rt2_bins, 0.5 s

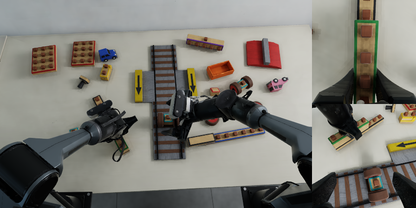R 263 -12 123, 15 69 -70, 98 -20 1, 100. L 248 175 38, 22 13 -97, 48 -88 -1, 31. Camera -25 34 827, 43 -1 -90, -3 -100 0

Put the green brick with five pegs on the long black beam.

0 128 128 128 128 128 128 0 127 127 126 125 125 126 112
